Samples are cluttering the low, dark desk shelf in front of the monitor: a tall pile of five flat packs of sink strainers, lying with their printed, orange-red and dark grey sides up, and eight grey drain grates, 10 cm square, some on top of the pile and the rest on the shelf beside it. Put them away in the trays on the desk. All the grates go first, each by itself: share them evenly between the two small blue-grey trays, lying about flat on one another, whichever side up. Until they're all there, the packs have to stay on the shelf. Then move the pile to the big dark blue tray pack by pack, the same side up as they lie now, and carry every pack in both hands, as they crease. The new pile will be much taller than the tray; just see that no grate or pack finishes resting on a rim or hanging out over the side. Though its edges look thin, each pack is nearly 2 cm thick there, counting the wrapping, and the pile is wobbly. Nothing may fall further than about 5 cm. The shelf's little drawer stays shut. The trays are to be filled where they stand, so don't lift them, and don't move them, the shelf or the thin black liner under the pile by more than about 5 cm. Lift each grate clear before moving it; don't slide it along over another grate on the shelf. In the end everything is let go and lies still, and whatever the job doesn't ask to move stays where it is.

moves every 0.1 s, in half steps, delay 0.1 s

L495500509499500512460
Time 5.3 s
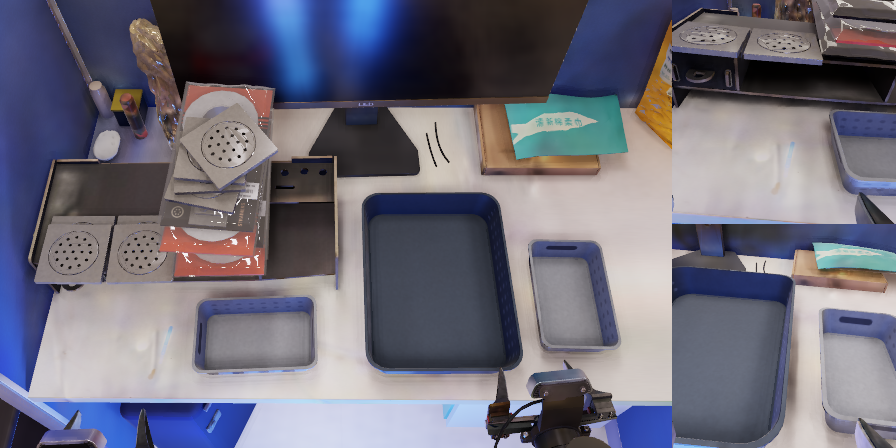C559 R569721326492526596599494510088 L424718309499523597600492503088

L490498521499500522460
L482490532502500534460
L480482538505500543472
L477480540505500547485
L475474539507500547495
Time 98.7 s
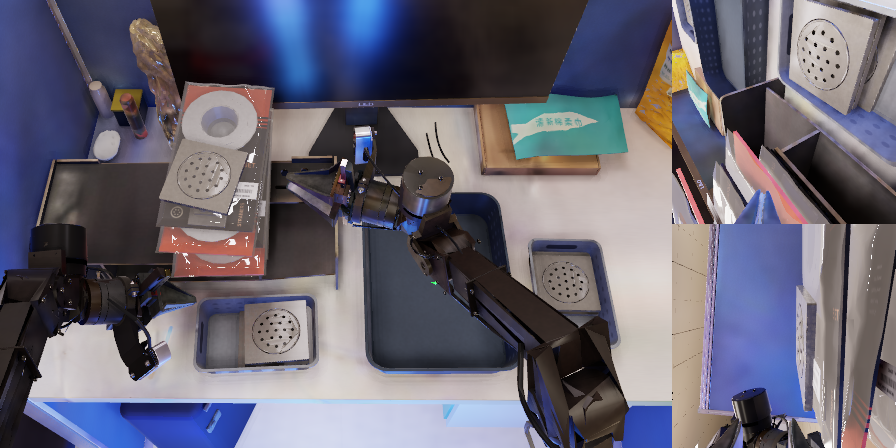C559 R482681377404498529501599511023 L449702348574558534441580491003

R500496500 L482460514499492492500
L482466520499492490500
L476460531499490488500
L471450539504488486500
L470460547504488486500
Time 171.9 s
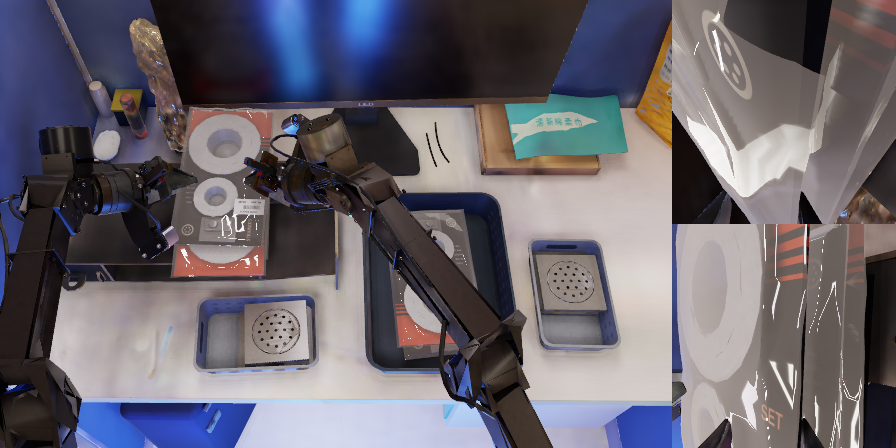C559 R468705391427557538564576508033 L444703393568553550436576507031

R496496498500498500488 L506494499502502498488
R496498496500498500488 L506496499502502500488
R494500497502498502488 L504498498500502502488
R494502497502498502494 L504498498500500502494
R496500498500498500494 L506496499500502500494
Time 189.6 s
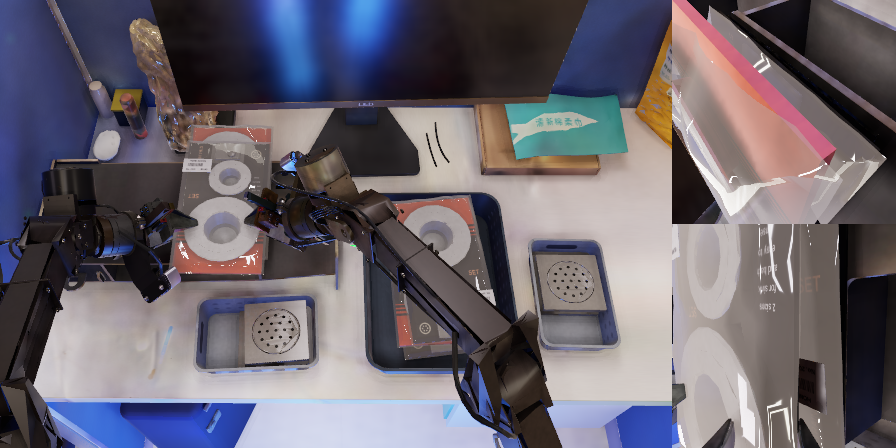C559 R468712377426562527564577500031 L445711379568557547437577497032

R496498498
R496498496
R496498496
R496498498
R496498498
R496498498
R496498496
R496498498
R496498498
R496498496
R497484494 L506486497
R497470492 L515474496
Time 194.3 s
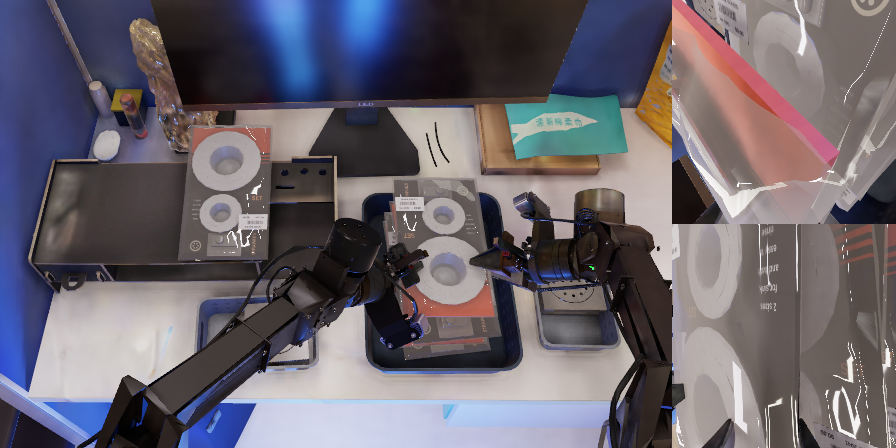C559 R553718363427562527565576503031 L530716364566558549436577496032

R502504484496496504500 L508504501
R498502484496496504500 L504504500
R496502485496496504500 L502504502
R496502485496496504500 L502504502
R496502485496496504500 L502502502
R496502485495496506500 L502504502
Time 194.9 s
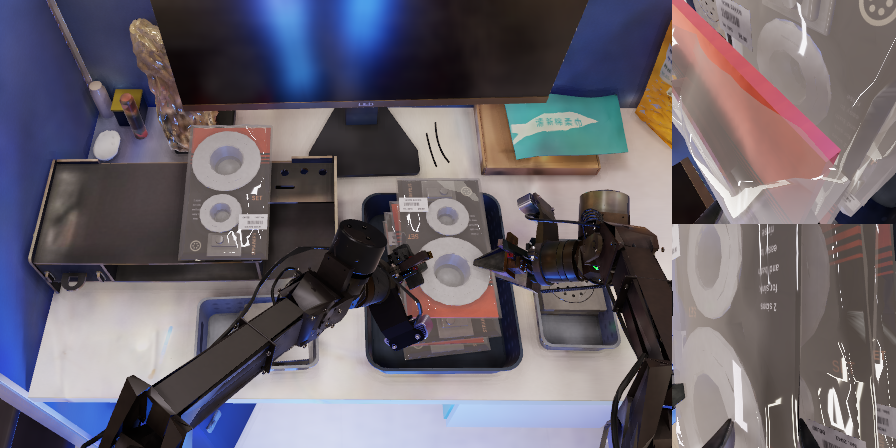C559 R554718363427562527565576503031 L531716364566558549436577496032

R496500485495496506500
R493500487495496506500
R491498491497496506500 L500498504
R491496491497498506500 L497498506
R491496491 L497498506
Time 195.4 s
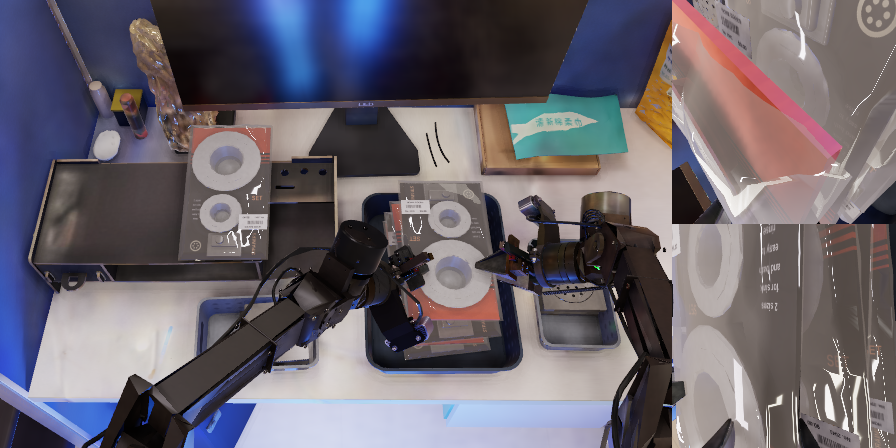C559 R554718362427563526566575503031 L532717363566558547436577496032

R491496493 L497498506
R491494493 L497496506
R491494493 L497496506
R491496493 L497496506
R491494493 L499496506
R491494493 L497496506
R493510493498496504500 L498512498502496498500
R494524495498494502500 L497528492502496496500
R494528495 L497532492
R494520495 L496524496
R494508499 L498510498
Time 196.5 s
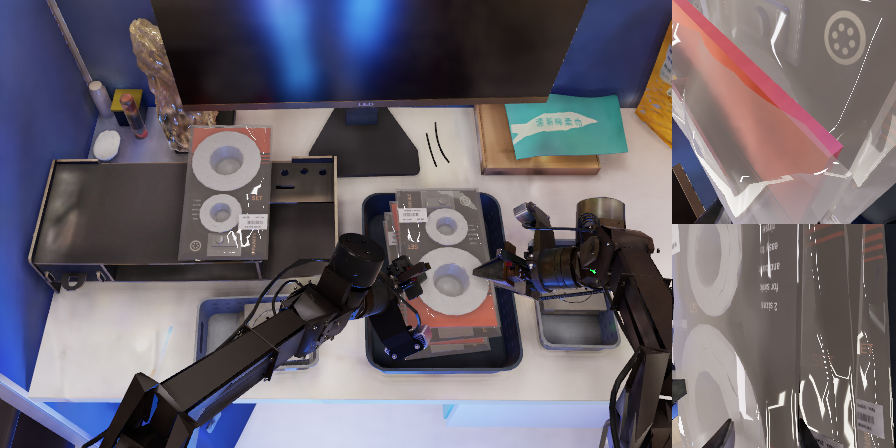C559 R554723361426563524566575504031 L531722362567556549437578495032

R494502499
R496498500500502504514 L498500500500498500514
R496498500500502502508 L498500500500498500508
hold
R515506506499506494500 L498496502
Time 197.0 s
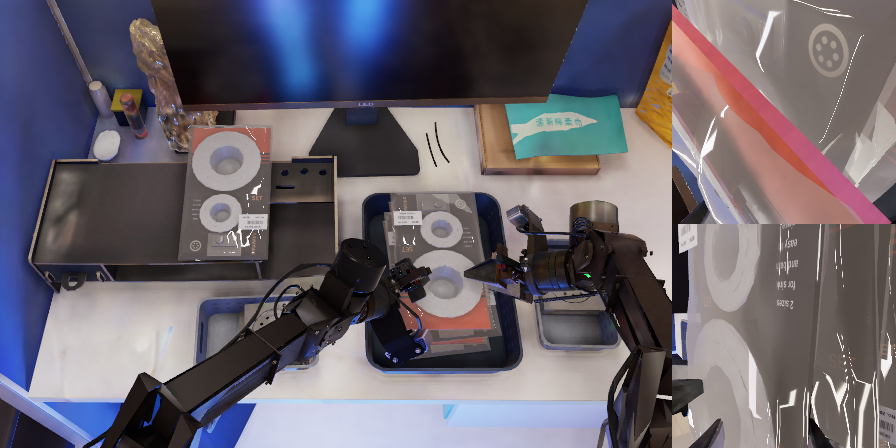C559 R551723360423560522563578507039 L531723361566557550437577495042

R515506506499506494500 L498496502
R514506504499506494500 L498496502
R514506504499504494500 L496498502
R507502505500502496507 L498496502500500500506
R504498504500502496507 L500492502500500500506
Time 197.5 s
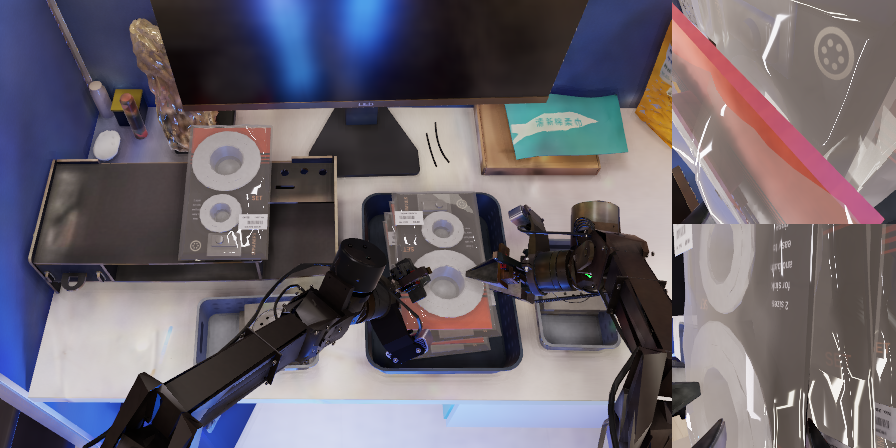C559 R552723361424561523564577505041 L532723361567556549437578496043

R510500503 L492494503
R518502502 L484496502
R526500501 L473494503
R530500499 L467490504
R533478494 L460462499
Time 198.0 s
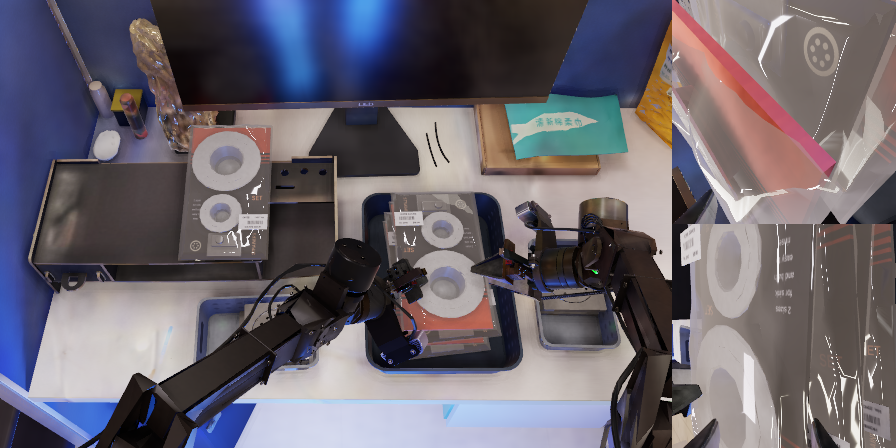C559 R555721362425561525564576506045 L529723361567557548437578495047

R532454488 L459436491
R524424487496498500510 L444414498504498500509
R514406485498498500510 L429412504504498504509
R489428493498498500505 L422434513501500506505
R466456498498500500500 L425448518503500506500
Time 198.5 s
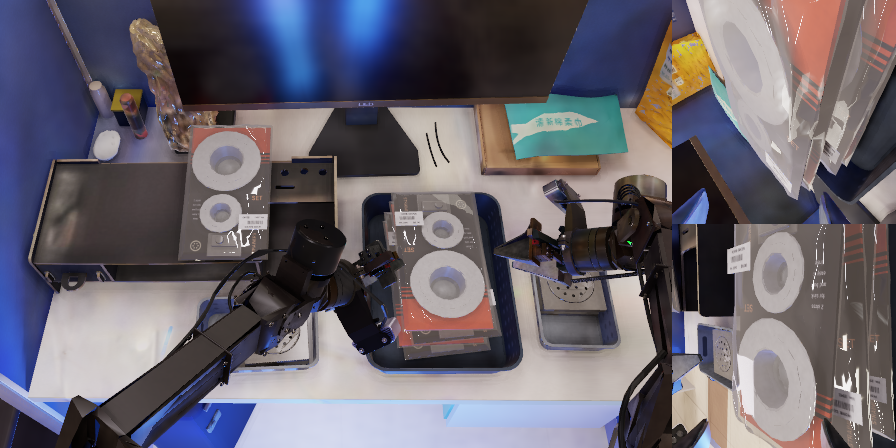C559 R560703361426562525565576507054 L516705361567556549437578497055

R457474503 L434462517501502506500
R446486512502502498500 L431476518503500506500
R439498519504504496500 L425482520504502504500
R433504522505504494500 L421490521504502504500
R464506518503506494500 L448496512
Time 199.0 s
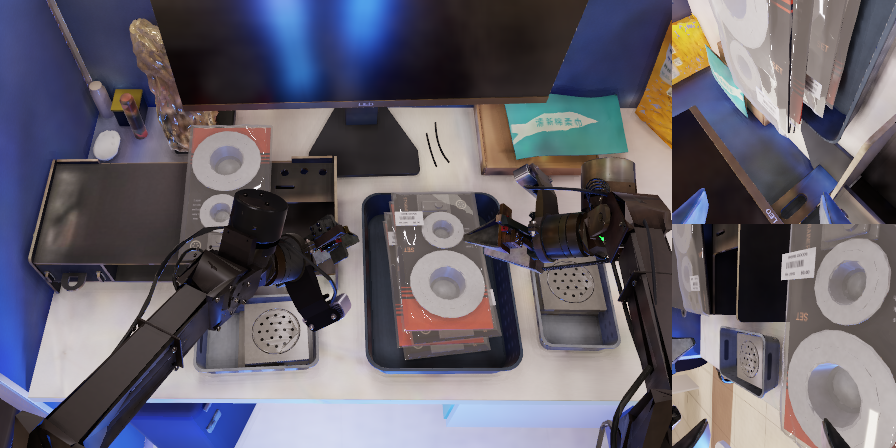C559 R545699363425561526564576509054 L499700366566557550435576498055

R464506518503506494500 L452496511502500504500
R453506521503506494500 L442496513504502504500
R433504522505504494500 L421494521503500506500
R459504519502504496500 L444496514
R463508522502506496500 L450494510
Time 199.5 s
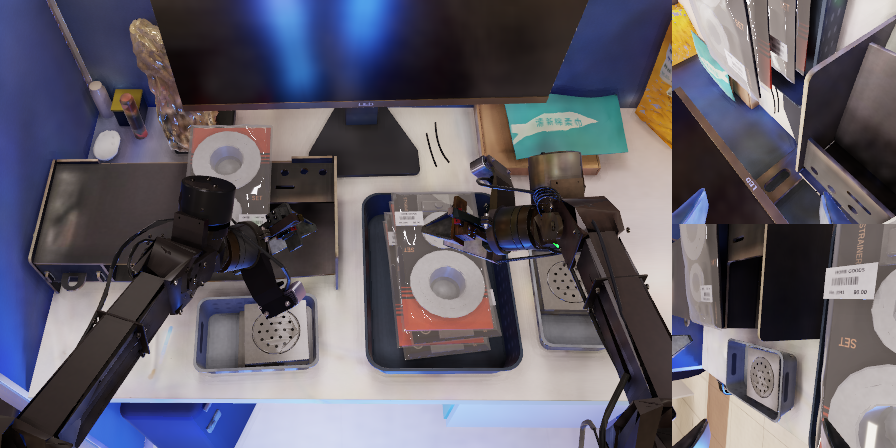C559 R531698366425560528565575512054 L485700370564558550433574499055

R453510525505508494500 L440492515504504502500
R433506526507506495500 L421492523506502505500
R457506523504504496500 L446496516
R463508526504506496500 L452500513
R452508529505508494500 L442504515500502504500
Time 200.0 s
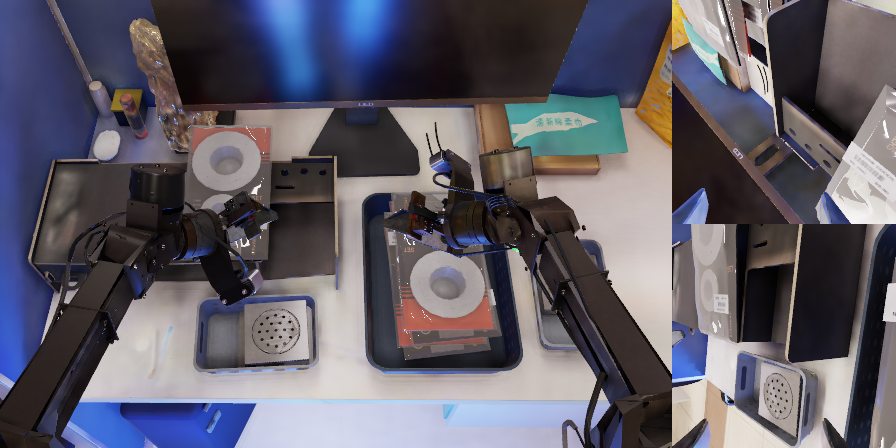C559 R518699370427561531566574512054 L472698374565557551433574503055

R432506528507506495500 L423504521501500506500
R457506521504506496500 L448504512
R463512526505506494500 L452504511
R452516531507508495500 L442506515500504504500
R432520528509506495500 L421508521501502506500
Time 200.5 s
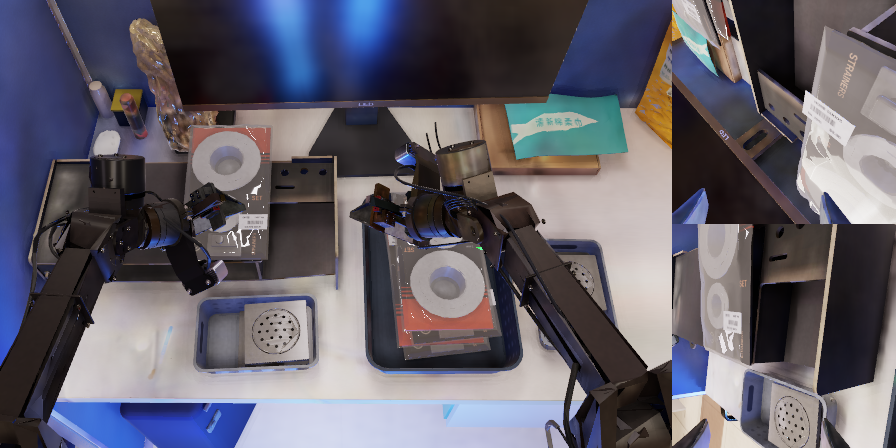C559 R506700373428561534568572514054 L459698378564557551431572504055

R457514521506504497500 L448510510
R463514526506506497500 L459520507
R454520531506508497500 L454532511500502502500
R436526531509506495500 L436542517500500504500
R430528528509506495500 L442542515
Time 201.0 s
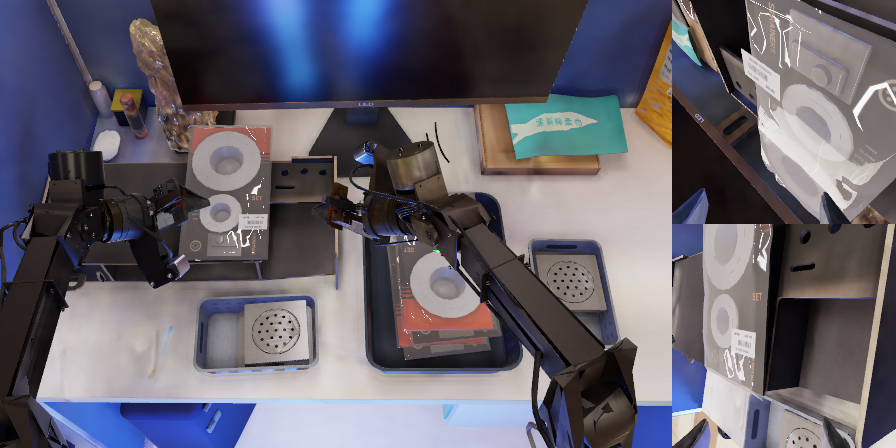C559 R492705376429561535568571517054 L445703382562558552429571505055

R440522531508508497500 L458534511502502504500
R452520529506508497500 L469528508
R463516526506508497500 L473522507
R482510520506506497500 L483512506
R484508518504506496500 L492504503
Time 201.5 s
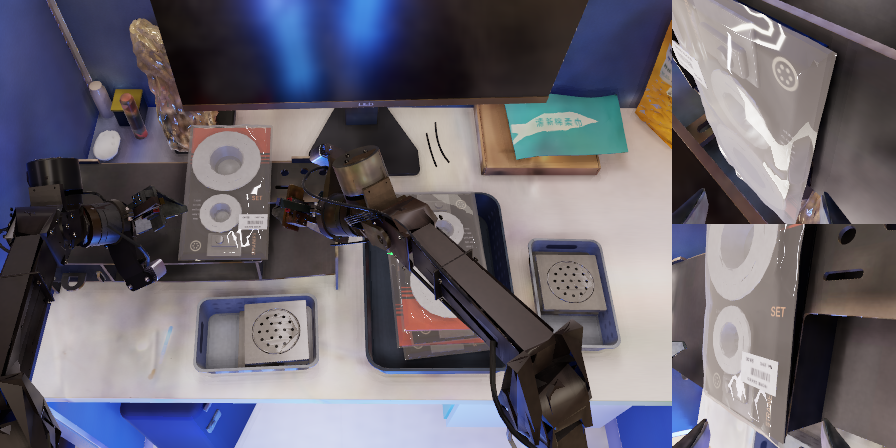C559 R480708380430560538570569518054 L438710384562559552428570506055

R484508520504506498500
R482514514504506496500
R486514513504504496500
R488508517504504498500
R490506517504506498500
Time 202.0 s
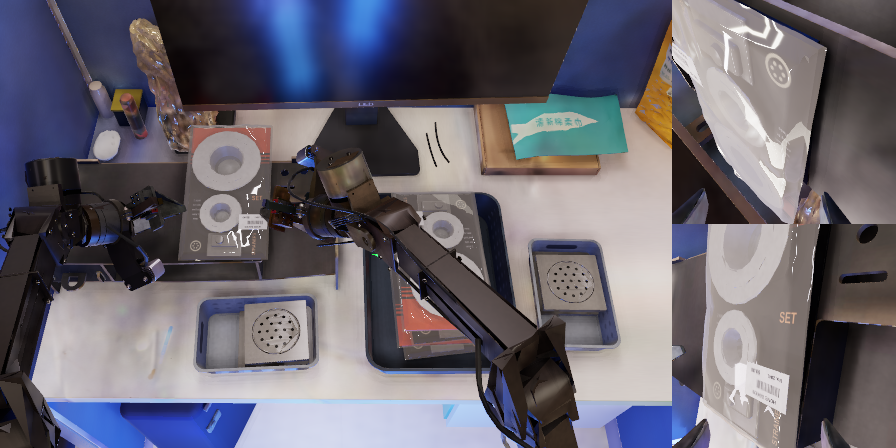C559 R476710381430560539570569519054 L438710384562559552428570506055

R488508515504506496500
R486508515504506496500
R492508513504504498500
R503508510
R505504511502506498500
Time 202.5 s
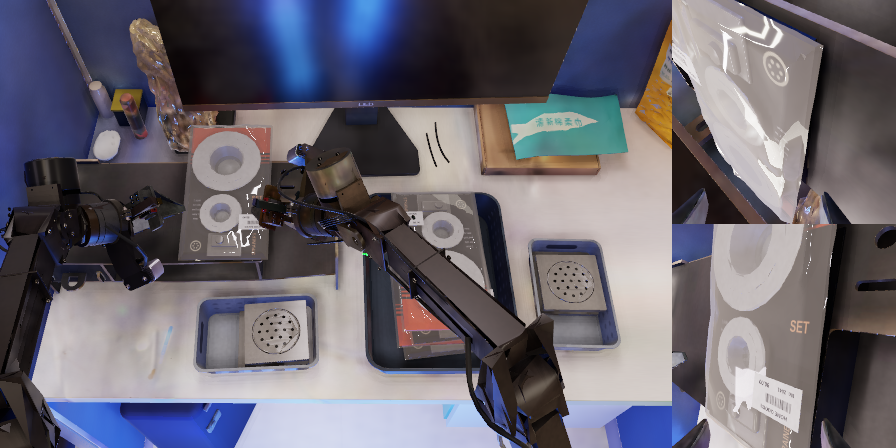C559 R473711382430559540570569520054 L437710384562559552428570506055

R505504511502506498500
R505504511502504496500
R505504511
R505504509
R504506504
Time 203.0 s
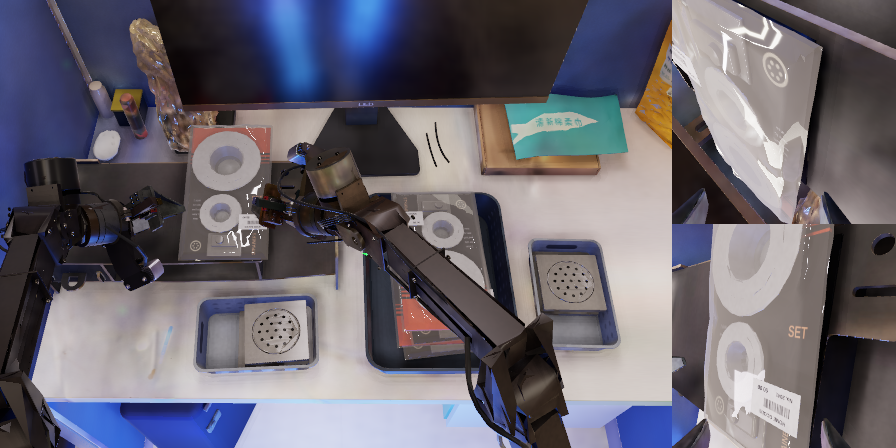C559 R473711383431560542571568519054 L437710384562559552428570506055

R502504502
hold
hold
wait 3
R489512509 L513510510
R482522518 L522518517
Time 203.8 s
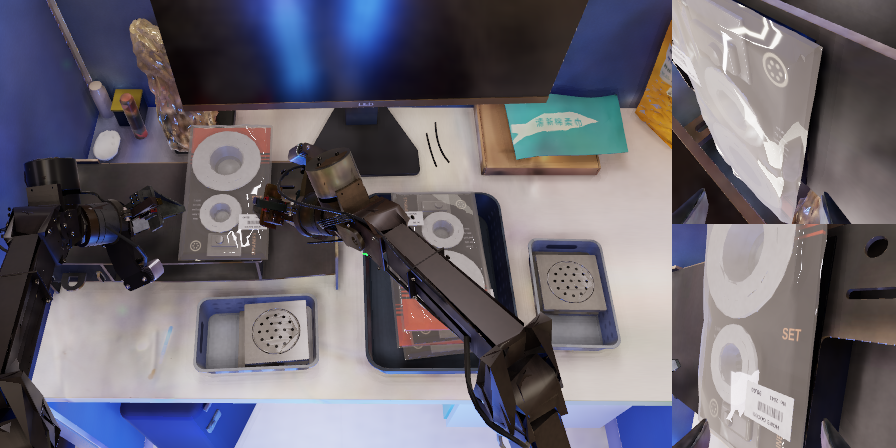C559 R473711384432560542571568519054 L438710384562559552428570506055

R482522514 L520518516
R485516508 L514514516
R483508506 L510510517
R483506504 L510508515
R485508504 L511508511
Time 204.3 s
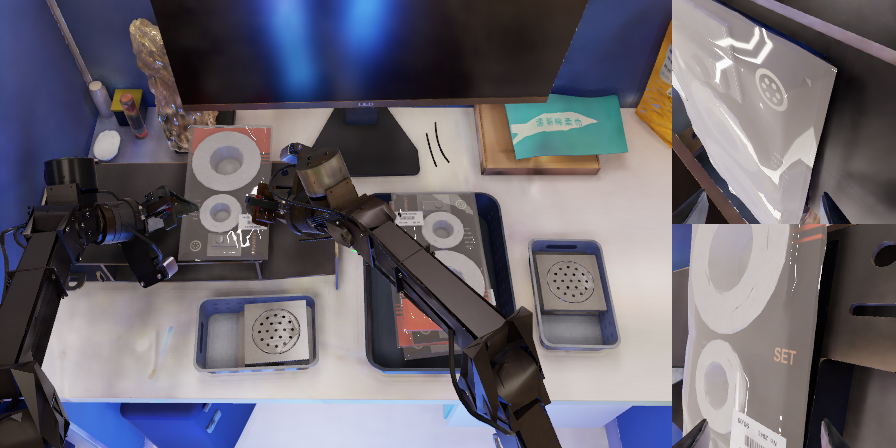C559 R469716387432560542572567519054 L442715387563559551429570506055

R488506503 L507506509
R490506503 L507506509
R490506503 L507506509
R490506503 L507506511
R490506503 L507506511
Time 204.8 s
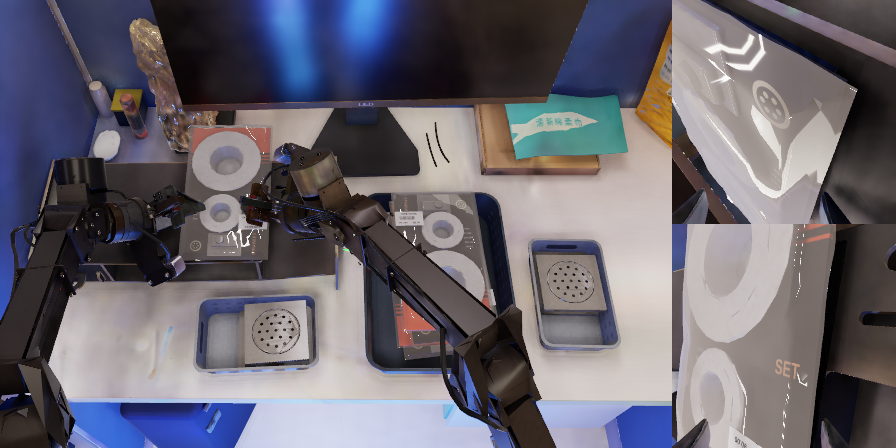C559 R467718388432560542572567520054 L444716389562559551429570506055

R490506503 L507506511
R492504499 L505504507
R496502498 L502500504
R496498498500500502494 L500500504502498500494
R496498498500500502494 L500500504502498500494
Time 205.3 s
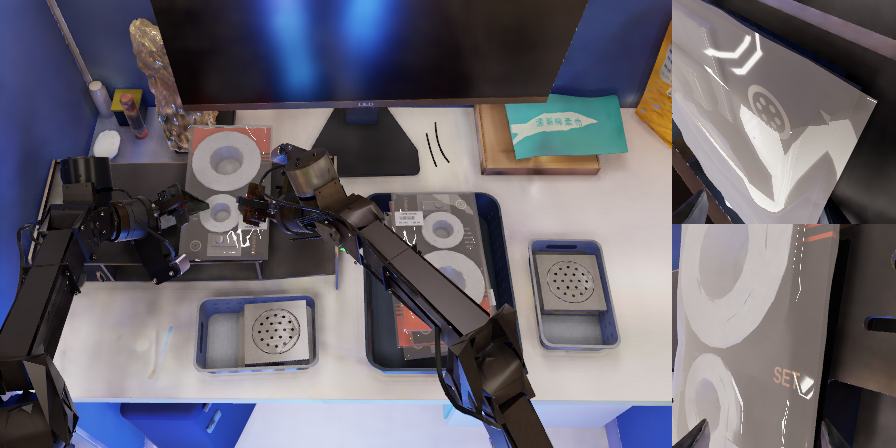C559 R466719389432560542572567519053 L445717390562559551428569506053

R496498498500500502488 L502500502502498498488
R494496497500498502488 L504498502502498498488
R493494495500498504488 L506494501502500498488
R489492493500496504488 L510492499502502498488
R489492493500496504488 L510492497502504498488
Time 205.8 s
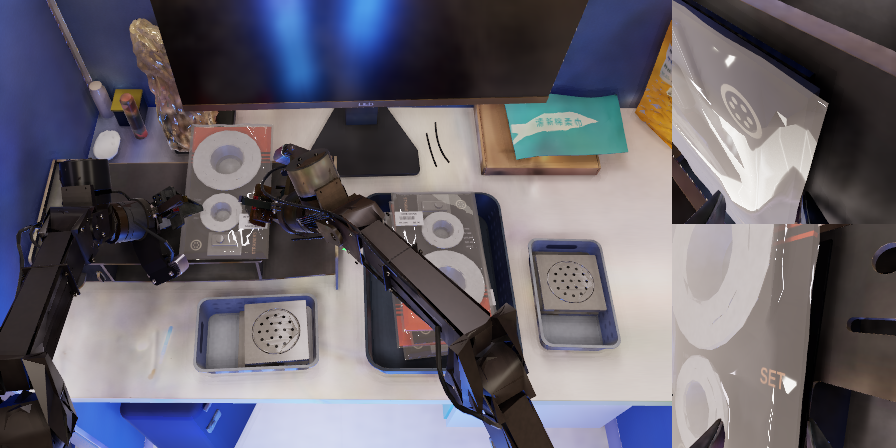C559 R468720389434561543573567517038 L443718390560559553428569505034

R489492493500496504488 L510492497500504498488
R491496493500496502488 L508498497498502498488
R491496493500496502488 L508498497500502498488
R491496493502496502488 L508498497500502498488
R491496493500496500504 L508498497500502498494
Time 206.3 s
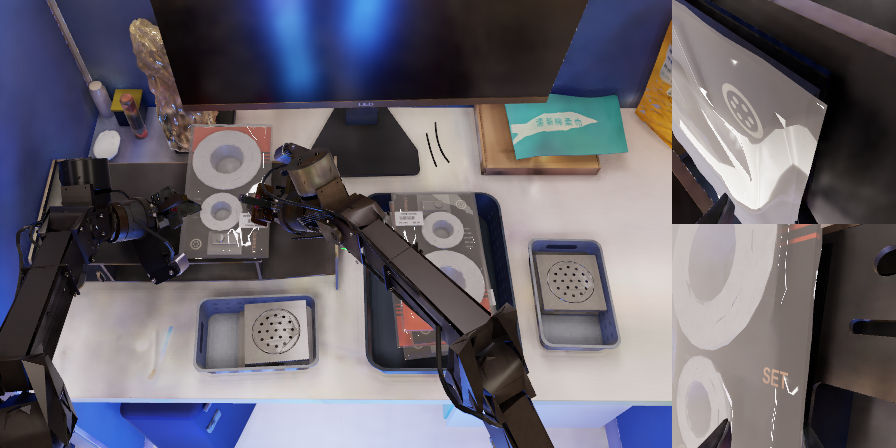C559 R467720389433561543572567517034 L443718390560559553428569505030

R493496493 L508498497500504498494
R493496493 L508498499500504498494
R493500493 L506498499500504498504
R493500493 L506500497
R493500493 L508500497
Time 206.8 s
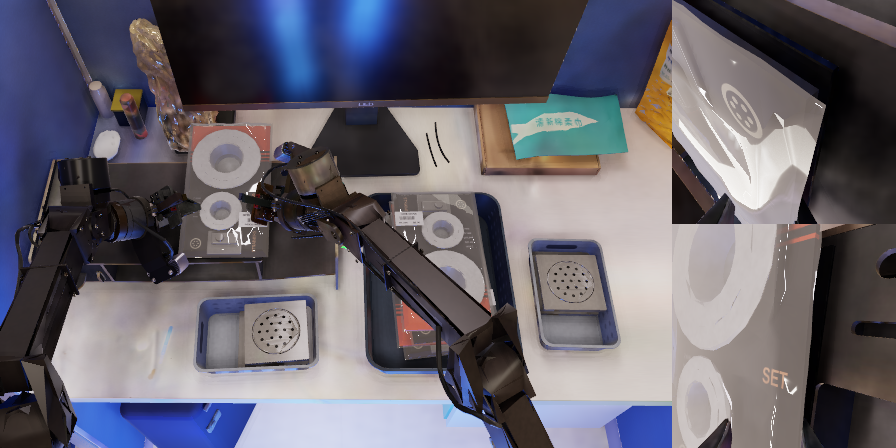C559 R467719389433561543572567517034 L443717390560559553428569505030

R494500495 L508500499
R494500495 L506500499
R495500493 L508500499
R495500493 L508500499
R493502495 L506500499
R494502495 L506500499
R495500493 L506500499
R495502493 L506500499
R494502495 L508502497
R493488491 L513488495
R493476489 L515476494
R514472482 L536470486
R535472474 L555470480
R556480472 L575480478
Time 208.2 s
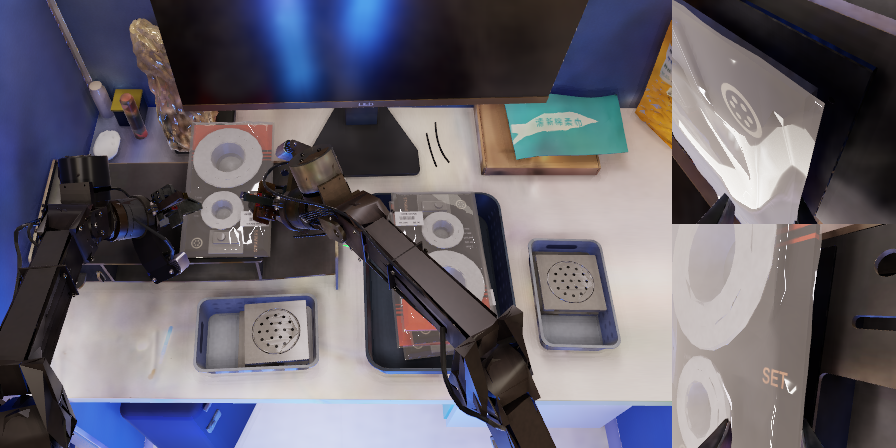C559 R471715387434562543573567516034 L447714388561559552428570505030

R561490475502496502500 L583488481
R544494481502494502500 L566494487
R545494479504494502500 L564492487
R553492474504494502500 L573492482
R547490479504494502500 L564490487502500498500
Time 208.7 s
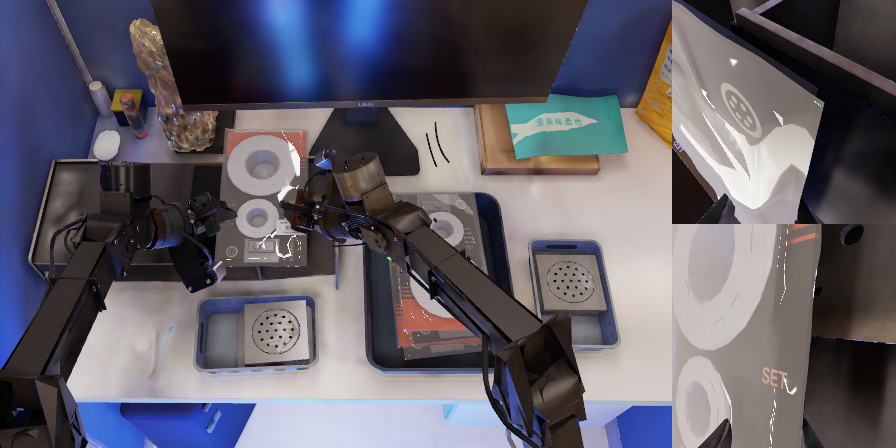C559 R486715382434562543573567516034 L462713383561560551428569505030

R545492479504494502500 L564490489
R551492474502494502500 L570492484
R545492477502492502500 L562492487
R545492477502492504500 L562490489
R554494472502492504500 L570492484
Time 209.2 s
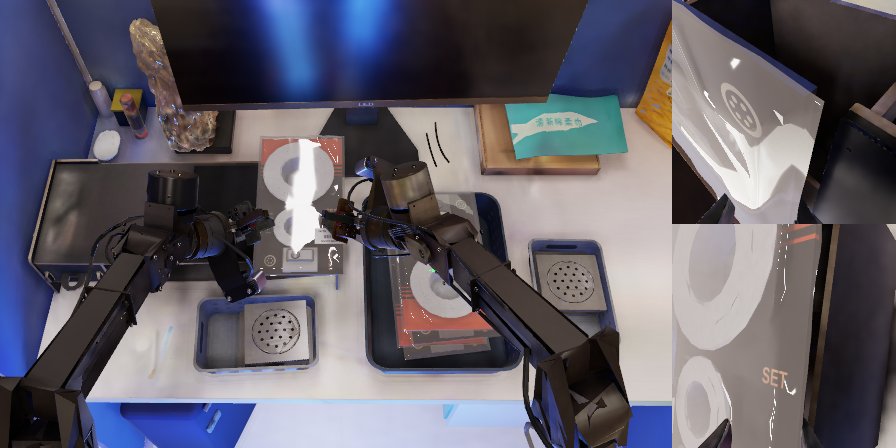C559 R500714379434562544573566516034 L476713380561560551428569505030

R545494475502492502500 L562492487
R545492475502492502500 L560490489
R552494472502492502500 L568492486504498498500
R545494475502492504500 L560492489
R545494473500492504500 L560492487
